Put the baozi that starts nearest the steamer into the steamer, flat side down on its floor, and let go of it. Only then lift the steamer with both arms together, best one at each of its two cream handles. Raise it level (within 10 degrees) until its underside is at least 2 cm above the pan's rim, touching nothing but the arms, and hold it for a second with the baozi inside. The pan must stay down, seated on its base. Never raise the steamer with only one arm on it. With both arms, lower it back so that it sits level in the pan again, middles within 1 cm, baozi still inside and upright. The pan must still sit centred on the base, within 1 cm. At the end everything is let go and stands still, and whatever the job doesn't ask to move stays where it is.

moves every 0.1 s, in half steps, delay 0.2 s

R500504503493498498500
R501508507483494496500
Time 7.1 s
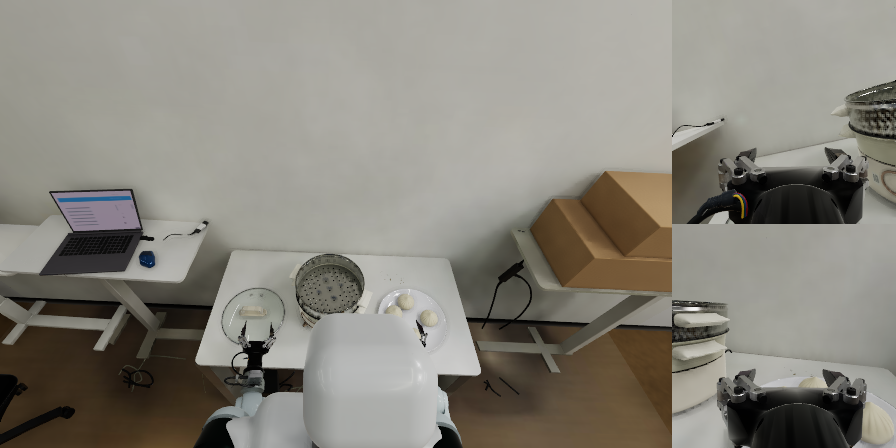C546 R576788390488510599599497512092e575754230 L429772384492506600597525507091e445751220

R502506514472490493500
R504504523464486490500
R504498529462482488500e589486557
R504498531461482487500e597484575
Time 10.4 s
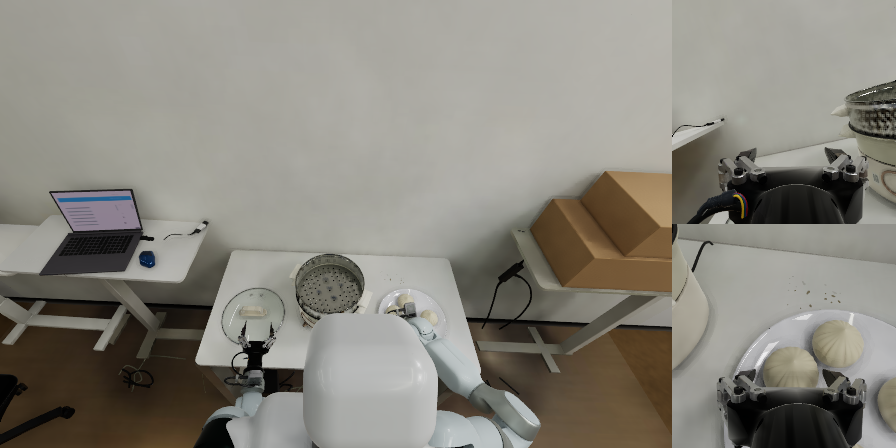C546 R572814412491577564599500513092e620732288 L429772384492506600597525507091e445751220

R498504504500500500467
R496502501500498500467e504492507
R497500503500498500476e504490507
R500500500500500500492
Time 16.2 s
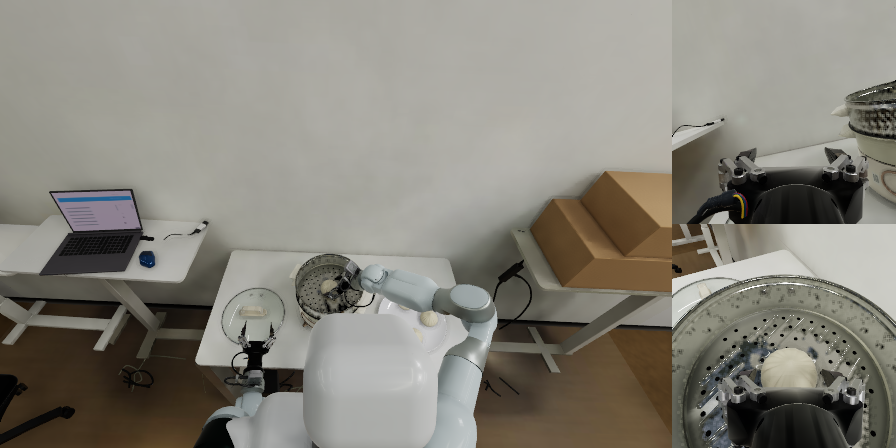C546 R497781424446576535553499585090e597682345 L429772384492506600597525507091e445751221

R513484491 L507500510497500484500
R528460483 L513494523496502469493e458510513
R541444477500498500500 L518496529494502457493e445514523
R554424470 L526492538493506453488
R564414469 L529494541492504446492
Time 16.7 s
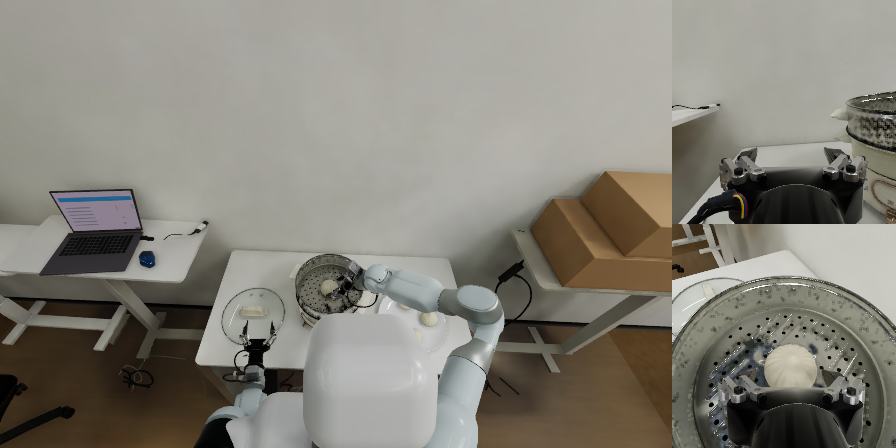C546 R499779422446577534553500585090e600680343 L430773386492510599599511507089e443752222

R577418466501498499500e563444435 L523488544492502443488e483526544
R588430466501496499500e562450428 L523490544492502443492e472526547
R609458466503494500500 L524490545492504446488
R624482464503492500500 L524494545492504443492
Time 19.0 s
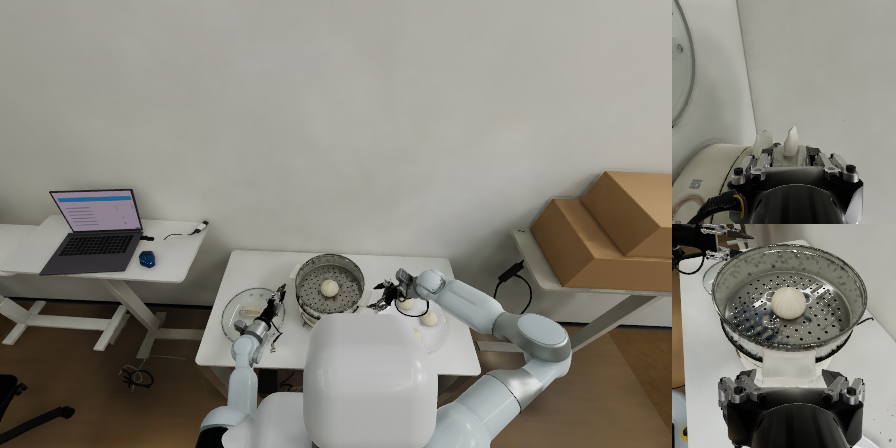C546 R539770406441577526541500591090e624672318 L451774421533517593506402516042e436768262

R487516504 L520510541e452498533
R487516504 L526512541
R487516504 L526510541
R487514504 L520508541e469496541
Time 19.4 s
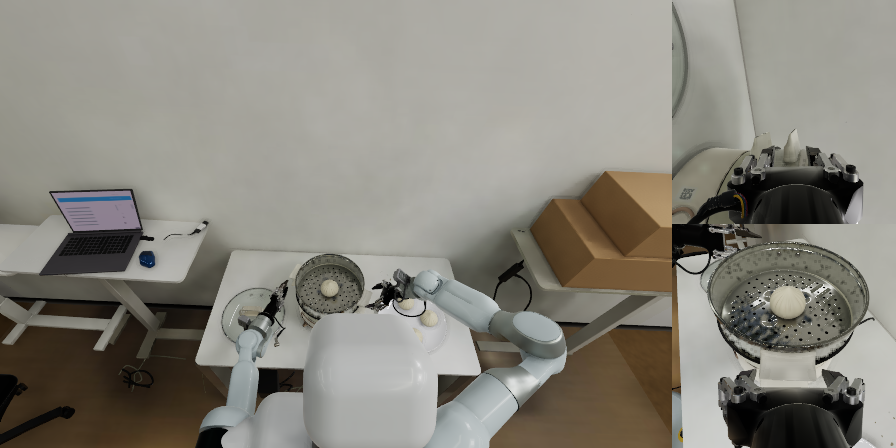C546 R537773407442577527541499591090e623673320 L453775427533517593506402516042e431768267

R487514504 L520508541e461494540
R489514502 L517510528
R489514502 L515504519
R493508501500498500460 L505502509499498499460e482496510
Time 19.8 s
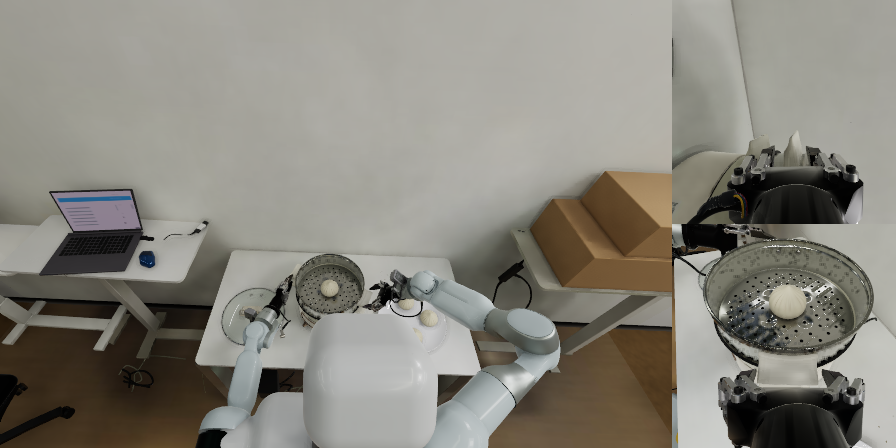C546 R535776408442577527541499591090e621674322 L457777435533517593506402516042e427768274

R497502500500498500460 L503500503501498499460e481496503
R500500500500500500460 L504500499500502500470
R501500499500500500460 L503500497500502500482
R500500497500500500460 L501500499500502500482
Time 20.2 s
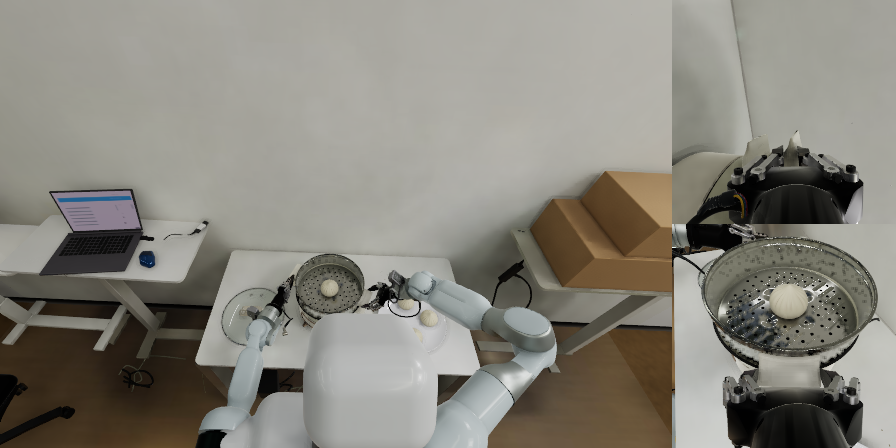C546 R534777408441577526540500592083e621675323 L458777437532517593505401516019e425767277

L503500500500500500482
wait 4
R500494503 L503496503
R501490507 L501490507
R501478507 L500478506e477494510
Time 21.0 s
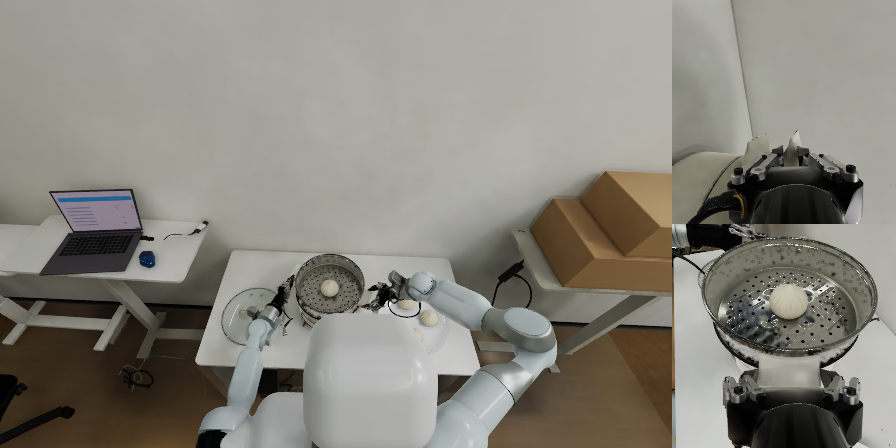C546 R534777408441577526540500591083e621675323 L458777437532517593505401516019e424767277

R497466505 L498466504e470492508
R497454503 L499450501
R497448500 L499446499
R497448500 L497446497
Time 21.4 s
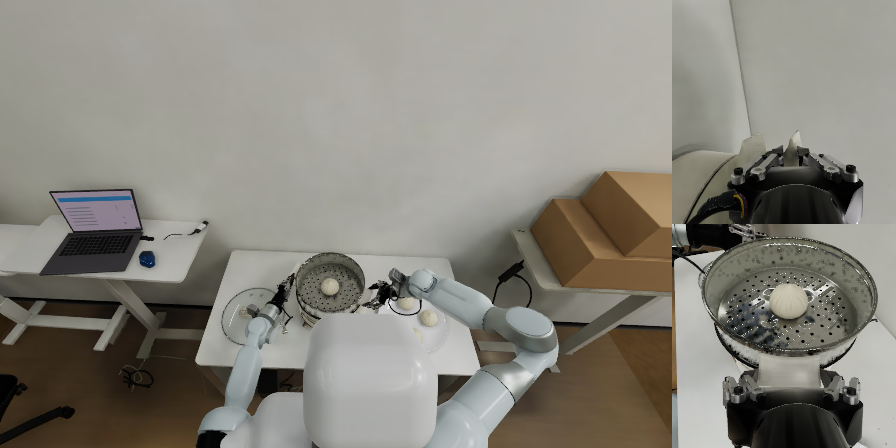C546 R535774408442577526541500591083e621673323 L458774437533518593505402518019e421766278

R496452501 L496450498
R497464503 L497462500e477492507
R497472503 L497472503e477492507
R497482503 L500484503
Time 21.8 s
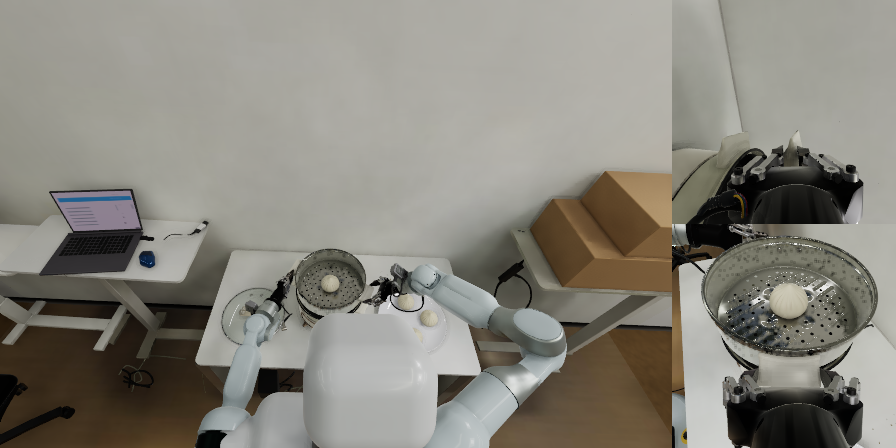C546 R535767408442577526541500591083e622671320 L459767437533518593505402518019e420766278

R497488503 L499490501
R496492501 L499492501
R496492501 L499492501
R496492501 L499492501
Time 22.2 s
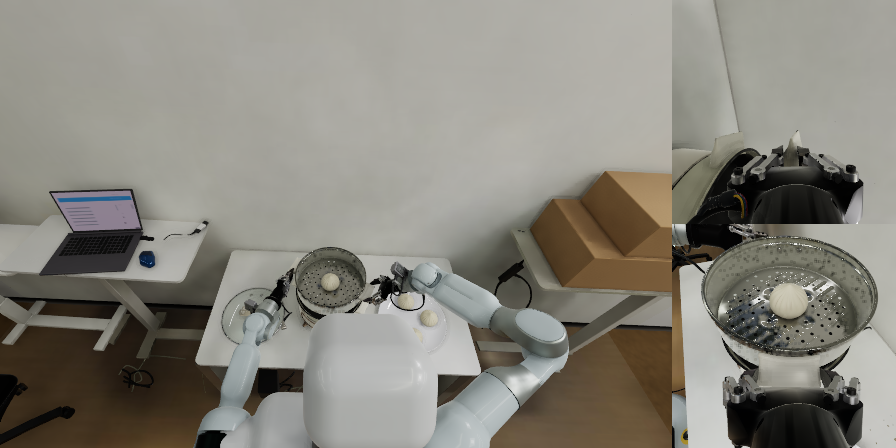C546 R535764408442577526540499591083e623670320 L459765437533518593505402517019e418765279

R497492503 L497492500
R497492503 L497492500
R497494503 L499494501
R499494501 L499496501
R499494501 L499496501
R499494501 L499496501
R499494501 L499496501
R497496500 L499496501
R497496500
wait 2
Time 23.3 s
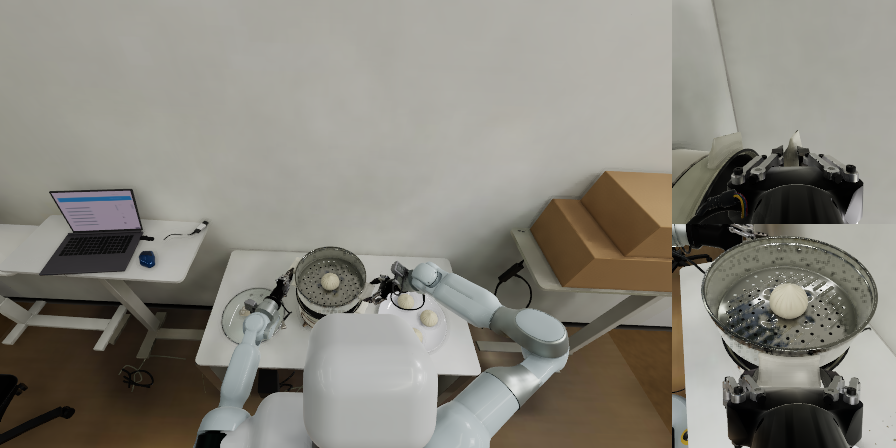C546 R534764408442577526540499591083e623670320 L458764437533517593505402517019e418765279

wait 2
R499506499 L499506499
R499514499 L500514497
R499530496497500500490 L499530496496500501490
R500542494494500500490 L500542494494502503490
R500546497493500501490 L502544496494500503490
R500544497 L502542496494500503490
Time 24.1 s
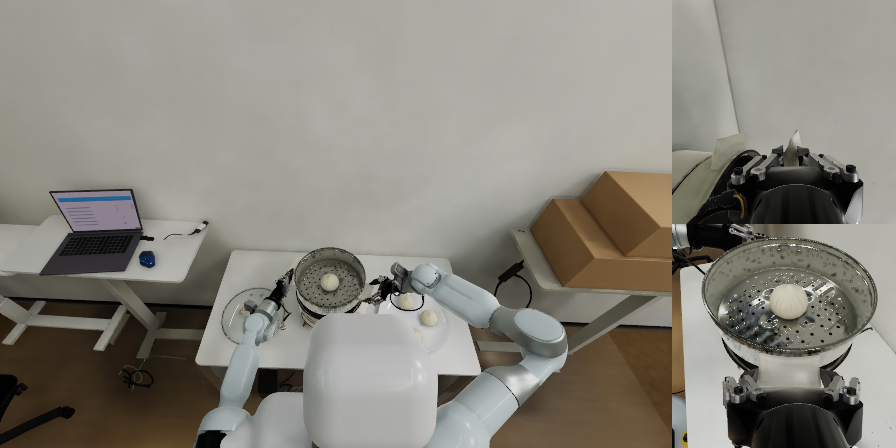C546 R534766408441576526540500591083e622671320 L458766437533518593505402517019e418765279

R500536497 L501534499e492498500
R501530499 L501528499e492498500
R504526504 L505524503
R507524507 L508522509
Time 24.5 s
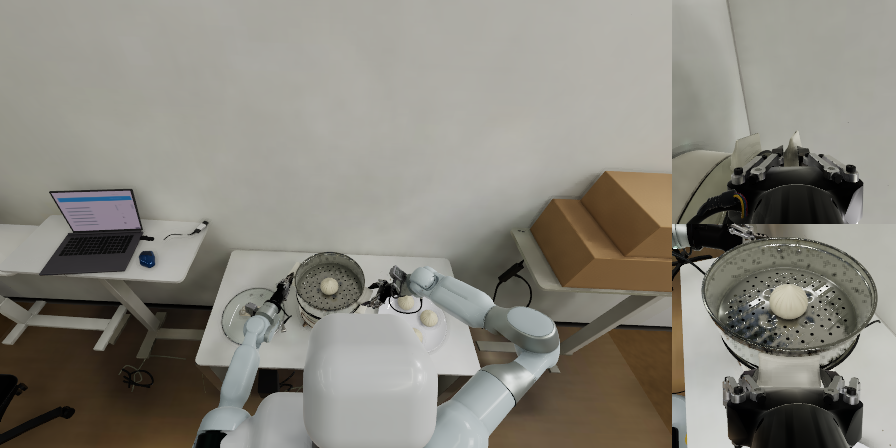C546 R534772408440577524540503591083e621673323 L458773437533520592507402519019e417765279

R507522505501500499490 L507520505501500499490
R503522497504500496490 L503520497504500499490
R500520492 L500520492
R502518490503500497490e506514492 L503518489501502499490
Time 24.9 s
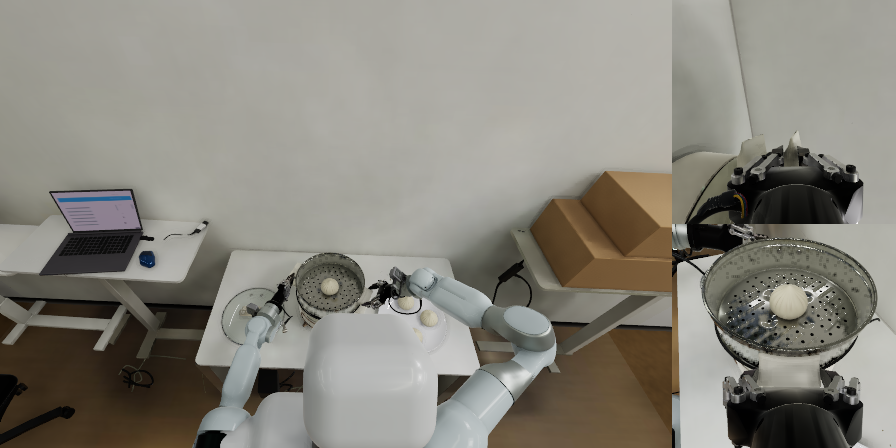C546 R534775409440576525541502591083e620674324 L458776438532519593506402518019e417765279

R503516492503500497514e507514493 L505516490499502499525
R503516492500500497509 L503520492497500500525
R503512495499498499507 L503518492497500500520
R506510497 L504512496497500500505e493498498
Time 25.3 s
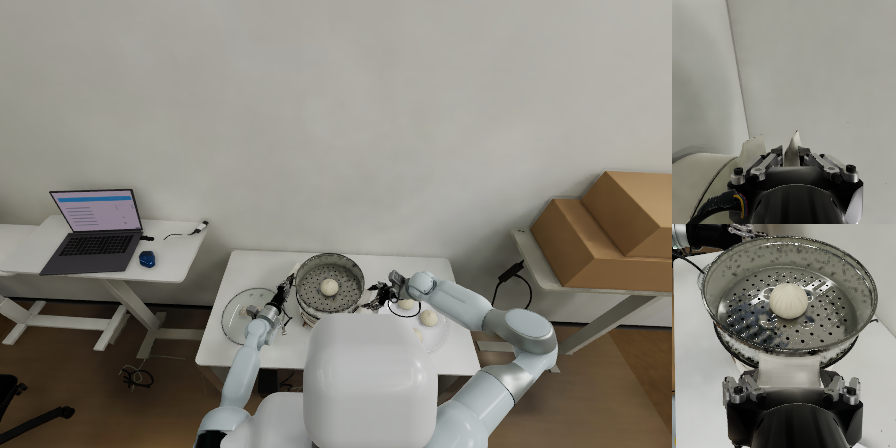C546 R534776408441576527541499591085e621676323 L458776437533516593505401515029e417765278

R507512499 L504510496
R506512497 L503508497
R506512497 L503506497
R513504496 L501504489
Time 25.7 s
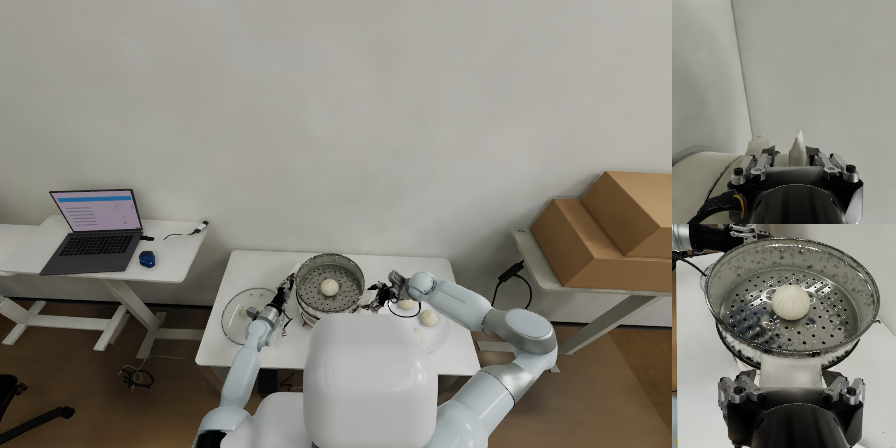C546 R533776408440576526540500592090e621676323 L458777437533517593505401516041e416765277

R519494494 L495502480
R530472489 L485500462
R542456487 L477496448
R549448488 L476494441
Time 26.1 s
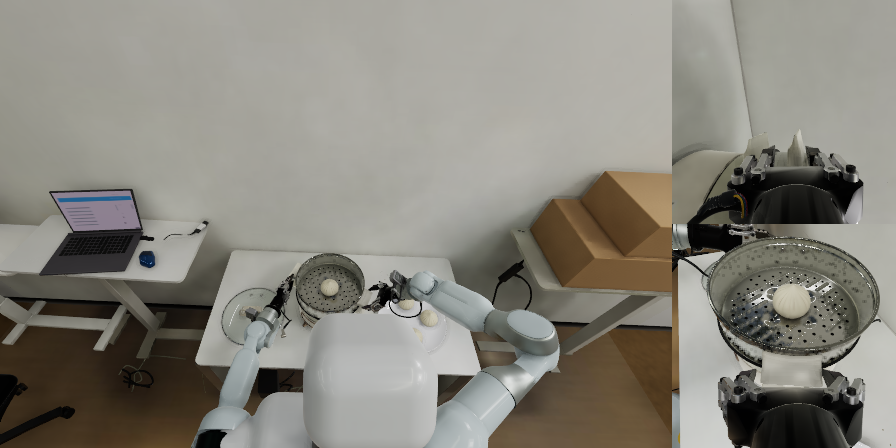C546 R534776407441576526540500592090e622676322 L457777435533517593505401516041e416765276

R549448488 L478494439
R537460493 L484498455
R527474497 L490500468
R517490498e509506484 L498502483
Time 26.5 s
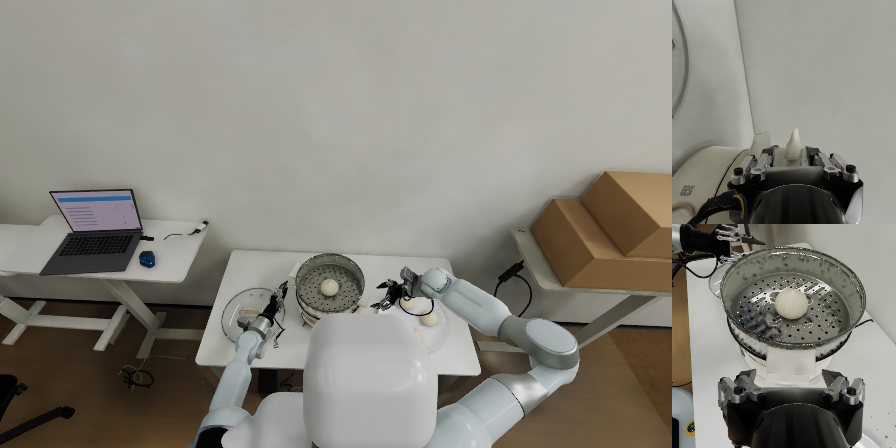C546 R542766404441576525539500592090e627672314 L452774425533517593505401516041e411762266

R510500499e506508492 L500504492
R506506497 L502506496
R504510496 L502506496
R504508496 L502506496
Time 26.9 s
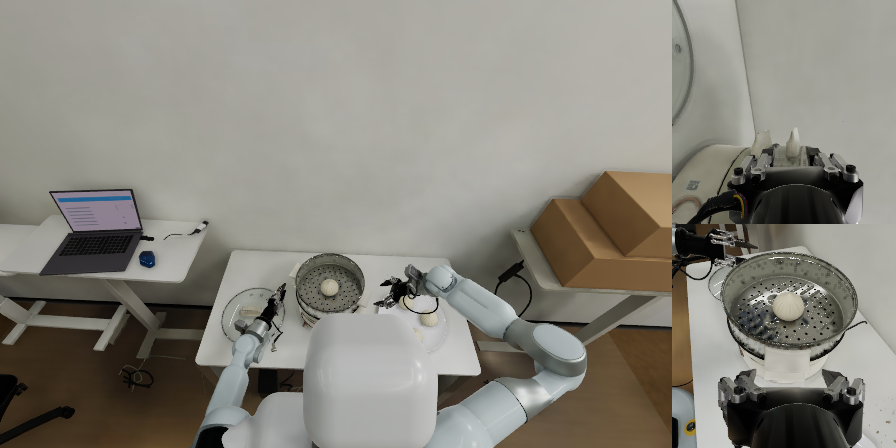C546 R544761404441576526540499592090e628672311 L451773421533517593505401516041e410761262

R503508497 L503506497
R504508499 L503506497
R504508499 L503508497
R504508499 L503508497
R504508499 L503506497
R504506499 L503506497
R503504500 L503508497
L503508497
L503506497
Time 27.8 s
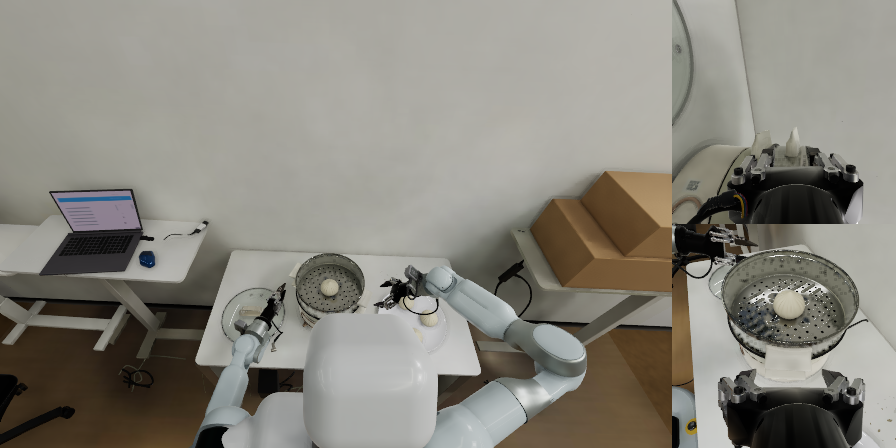C546 R545762403441576526540500592090e628672311 L451773421533517593505401516041e410761262

L503508497
L503508497
R499506501 L503506497
R494510503 L501506499
R484518506 L501504499
R477524510
R473526508 L501504499
R474524507
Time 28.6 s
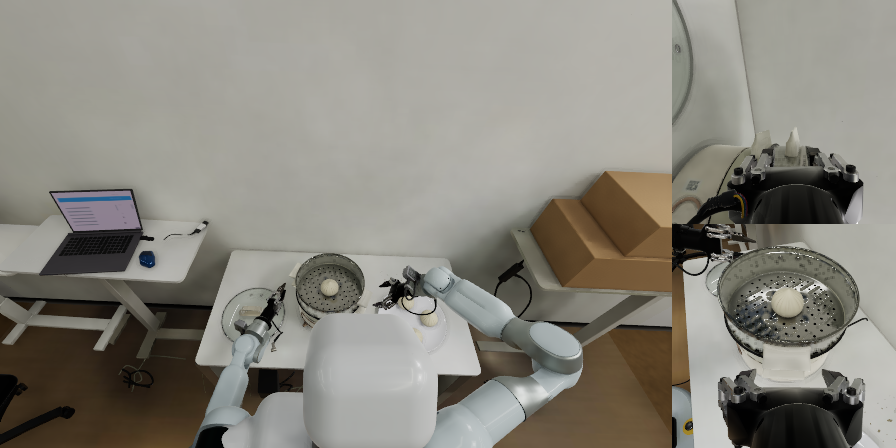C546 R544765404442577526540499592090e627673313 L451773421533517593505401516041e410761262

R481516506
R487508504 L501504499
R491502502 L501504499
R494498503
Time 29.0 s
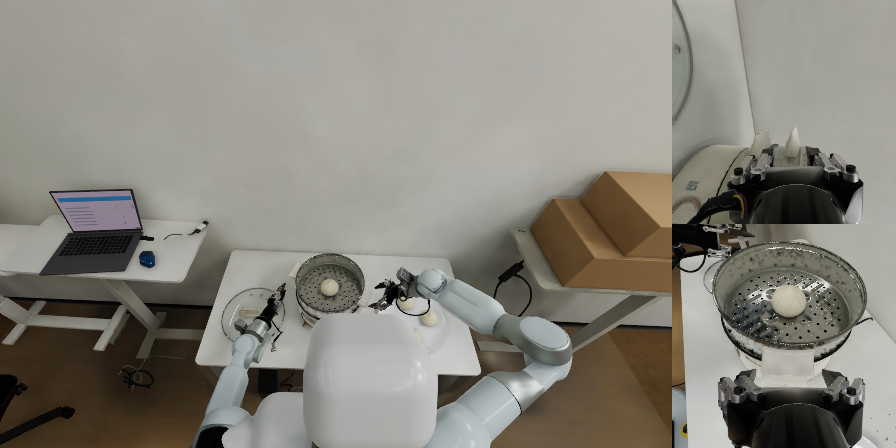C546 R540770406442577526540499592090e625674317 L451773421533517593505401516041e410761262

R496496501
R496496501
R497496500
R497496500
R497496500
R497496500
R497496500
R497496500
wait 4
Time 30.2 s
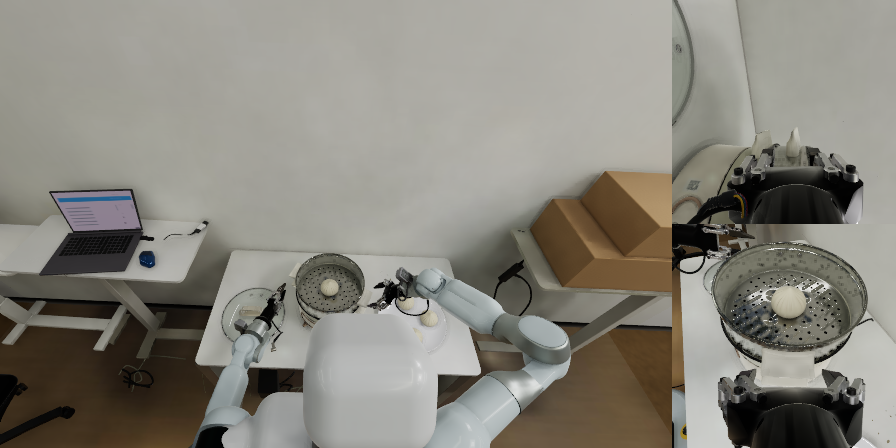C546 R539770406441577526540500592090e625674317 L451773421533517593505402517042e410761263

R497506503499500501500 L504500507
R494512505496500504500 L508500515
R491518505 L514500530498500504500
R488520505 L518504541
R487518504 L520500546
R488518505 L519508545
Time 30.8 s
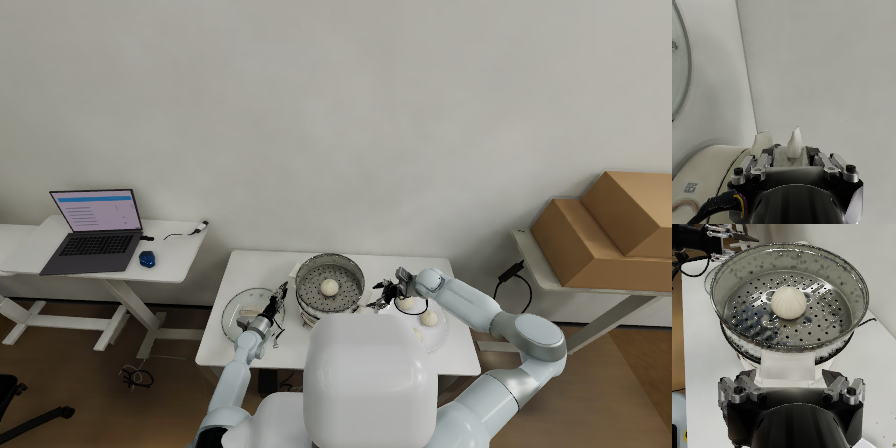C546 R538771407440576525540502592090e624675319 L453774425533519593507402518042e411762266

R488518505 L517508543
R488518505 L516508542
R488518505 L511504530
R491516505 L507502520
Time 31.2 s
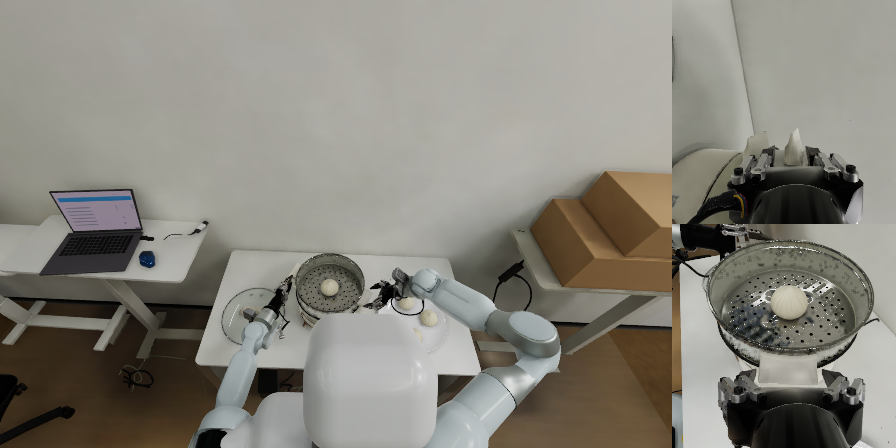C546 R536774408440576524540502592090e622676321 L457775434533519593507402518042e414764275

R494510503500500500460 L502502511499500501460
R499506501500500500460 L501500507499500501460
R500504500500500500460 L500498503500500500471
R500504500500500500460 L499500501500498500482
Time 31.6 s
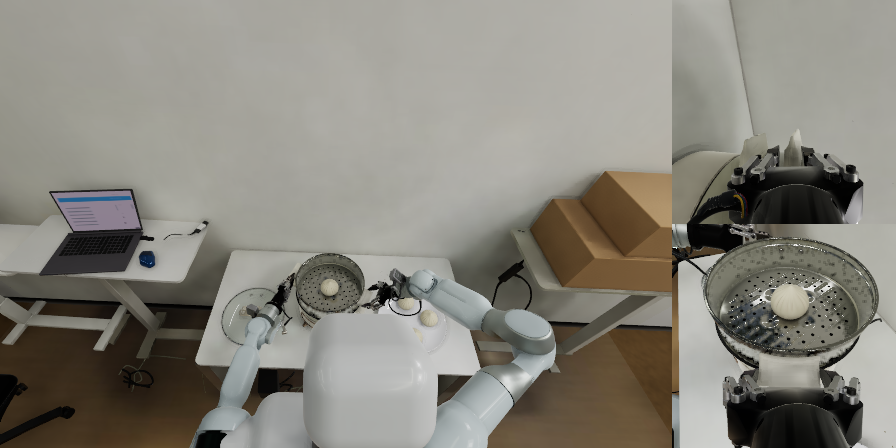C546 R534776408440576524540502592083e621677323 L458776437533520592508402518024e415764279

R500504500500500500460 L499500501500498500482
L499500501500500500482
hold
hold
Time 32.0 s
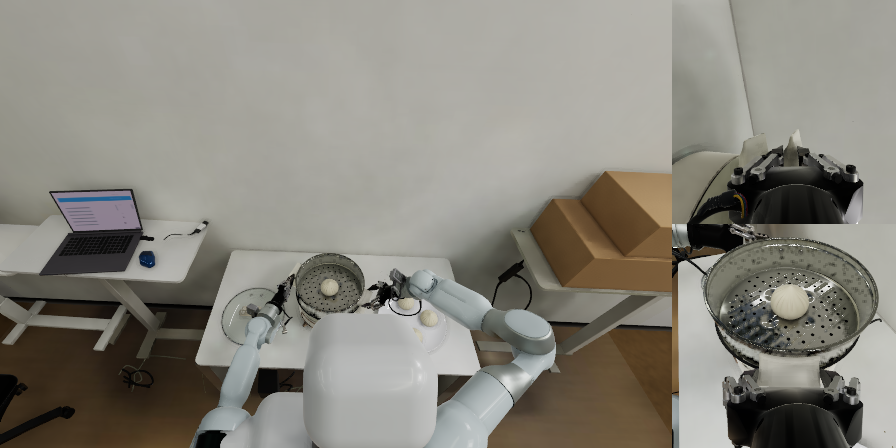C546 R534776408440576525540502592083e621677323 L458776437533520592508402518019e415764279

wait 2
R500496503 L500496503
R501490504 L501490504
R501480504 L501480504
R500472503 L500472503
R499470499501500499490 L499470499
R500470494 L497476494503498497490
R499482496 L497488494
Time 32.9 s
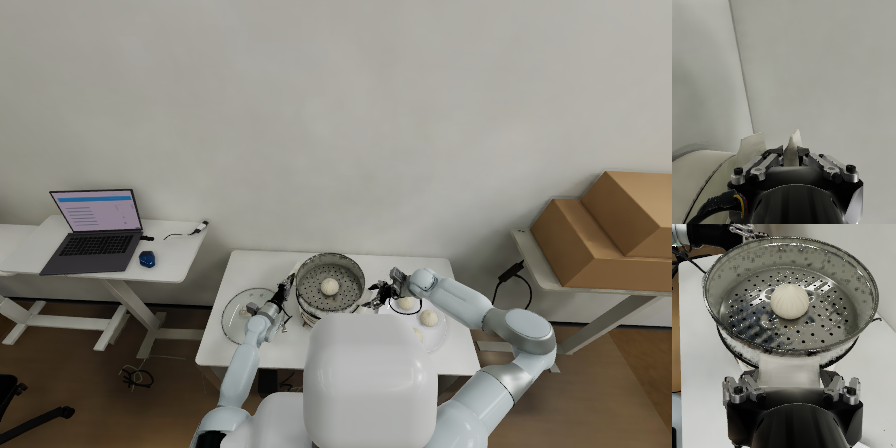C546 R534775408440577524540503592083e621676323 L459774437533521592508402520019e415764280

R499494501499500501490 L496498498499498499490
R498504504 L496506501
R498510504 L497510503
R502512509 L501512507
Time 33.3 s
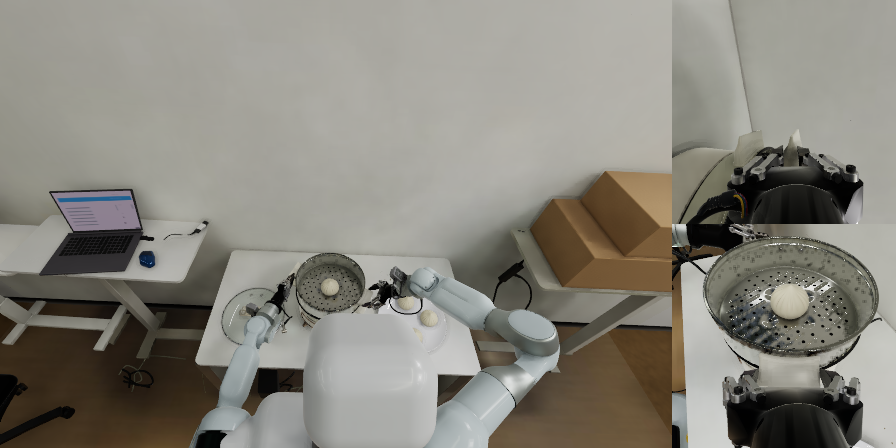C546 R534773407440577523540504591083e622676322 L459773436533521592507402520019e415764279

R504510513 L504512513
R502508509504500499490 L502510509504500499490
R503512500506500497490 L500514500506500497490
R500510494504500496490 L499512493
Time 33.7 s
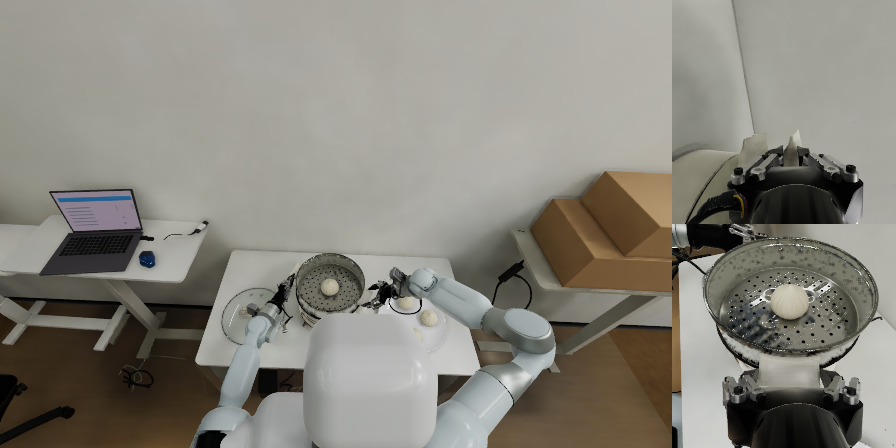C546 R534776409440577524540503591083e621677323 L459776438533520592507402519019e416764279

R500506492 L500510492501500499490
R502504493e506508492 L502506493
R503504495e506508492 L503506495
R503504495 L503504497
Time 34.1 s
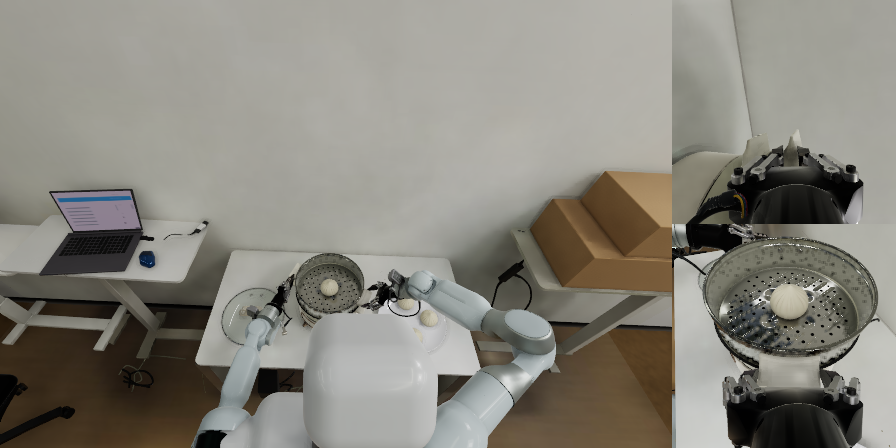C546 R534777408441577526540500592083e621677323 L458777437533517593505402517019e416765278

R503504495 L503504497
R503504495 L503504497
R504504496 L503504497
R503504497 L503504497
R503504497 L503502497
R503504497 L503502497
R503504497
R503504497
R503504497
R503504497
R503504497
R503504497
R503504497501500499514 L503502500500500500524
R503504497501500499509 L503502500500500500524
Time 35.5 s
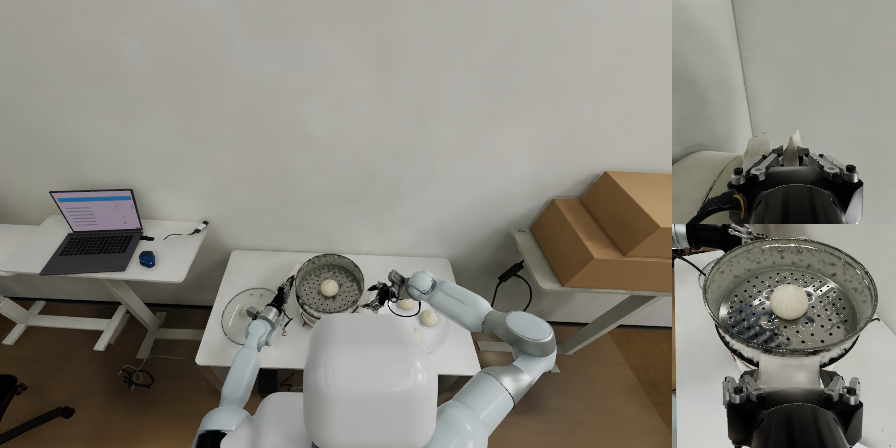C546 R534777408441577526540500592083e622678322 L458777437533517593505401516019e416765278

R503504497500500500507 L500500500500500500520
L491494505503498500506
R500496503 L491494505
R500494503 L491494505
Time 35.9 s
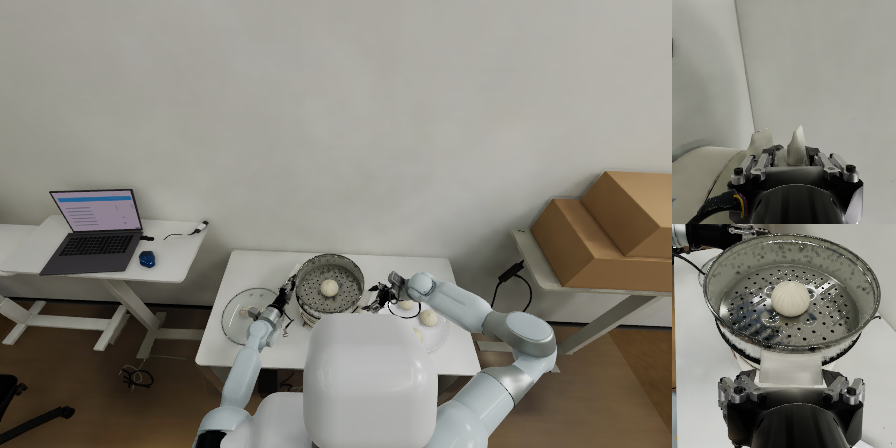C546 R534778407442577526540500592090e622679322 L460778436534518592506402517041e416765277

R500494503 L491494505
R507486502 L486490496
R513476499 L481488488
R526458496 L473484470
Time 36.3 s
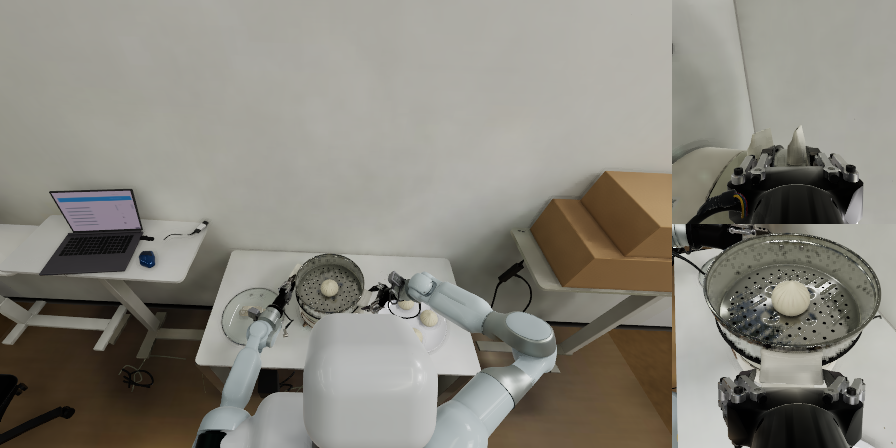C546 R534778407442577526540500592090e622678321 L460779436534518593506402517042e416765276

R534444493 L467480457
R540436494 L463480450
R541434492 L462478448
R533448495 L469482463
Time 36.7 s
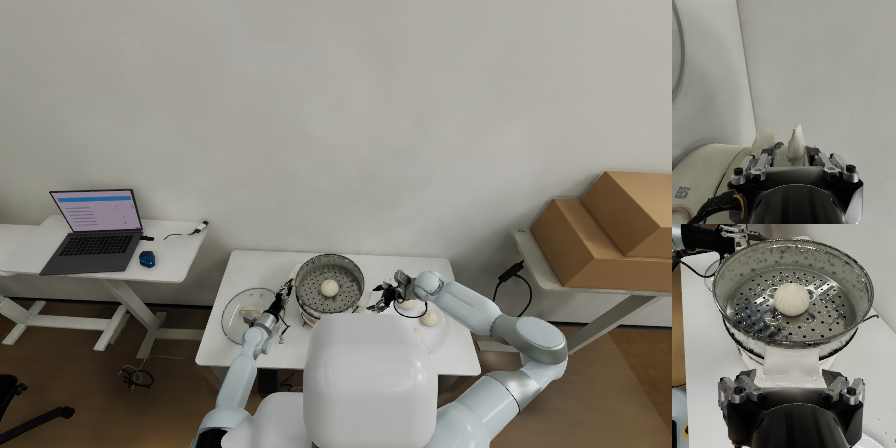C546 R539772404442577525540501592090e625676317 L456777428533518593506402517042e413764270

R524460500 L477484478
R511478501 L485484492
R504486504 L489488502
R500492503 L491490505
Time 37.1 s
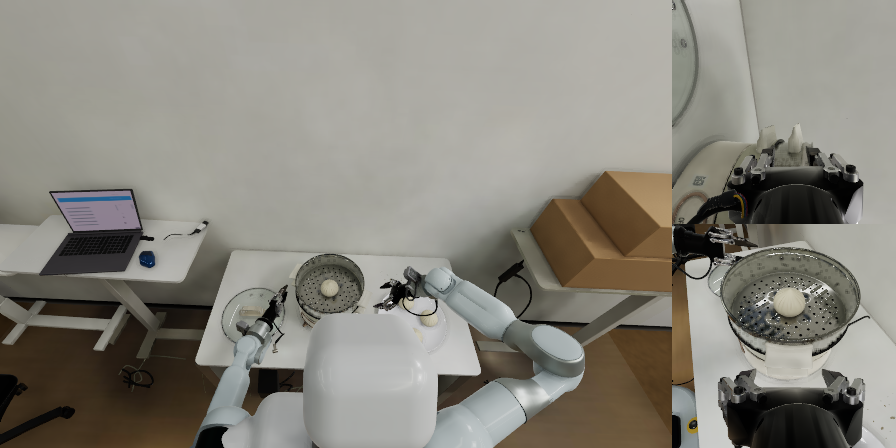C546 R545764403442577526540500591090e629674311 L452776421533518593506402517042e410762262

R500492503 L491490505
R500492503 L490490507
R500492503 L490490507
R500494503 L490490507
R499496501 L490490507
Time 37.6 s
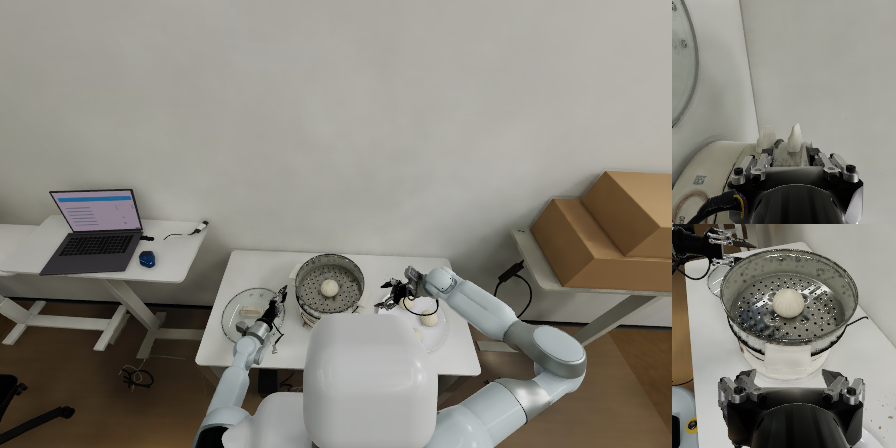C546 R545763403442577526541500591090e629674310 L452775420533518593506402517042e410761261

L491490505
L493492504
L496496504
L496496504
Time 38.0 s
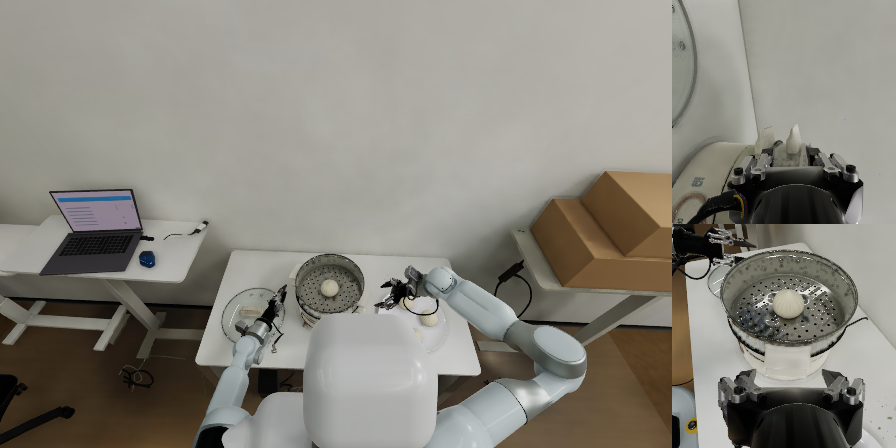C546 R545763403441577526540500591090e629673310 L452775421533517593506402516042e410761262

L497496503
L497496503
L497496503
L496496501
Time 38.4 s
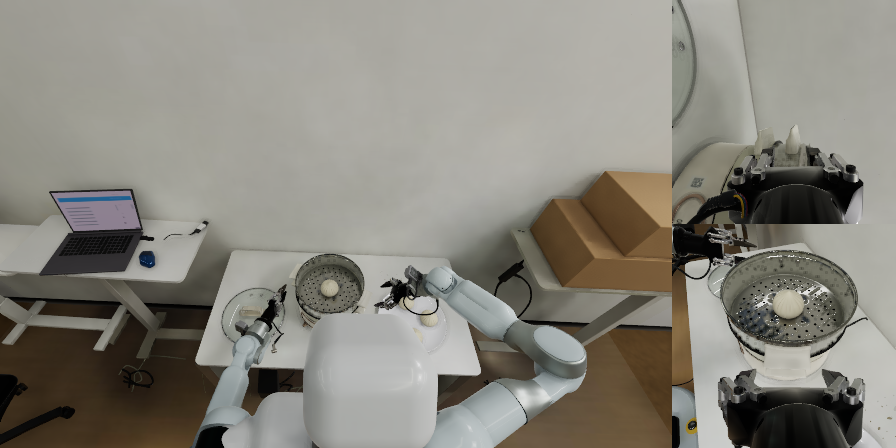C546 R545763403441577526540500591090e629673310 L451775421533517593506401516042e410761262

L496496501
L497496503
L497498503
hold
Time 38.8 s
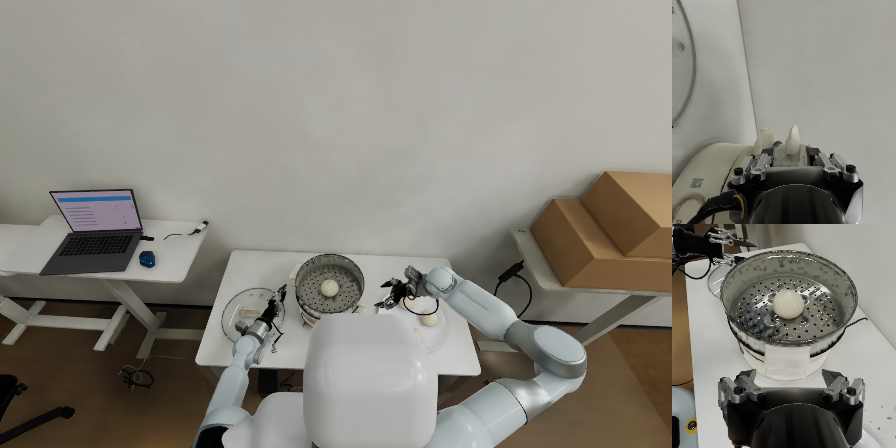C546 R545763403441577526540500591090e629673310 L451774421533517593506401516042e410761262

hold
hold
hold
hold
